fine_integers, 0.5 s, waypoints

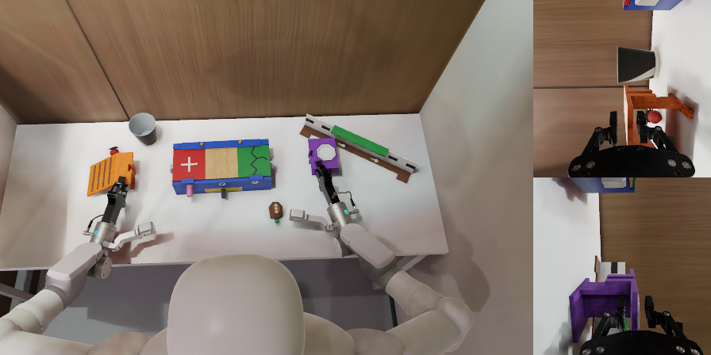R 577 -219 78, 96 28 -1, 1 1 100, 24. L 540 377 80, 98 -22 0, 0 -1 -100, 23. Camera 1 -25 1228, 43 -2 -90, -3 -100 1
57676,-21902,7809,10661,14238,14035,2412,53991,37750,7972,-11093,13632,-13756,2305

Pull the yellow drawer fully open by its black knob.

55161,-22678,8114,10639,14209,14045,2420,46899,29966,7062,-15830,13363,-16182,3144
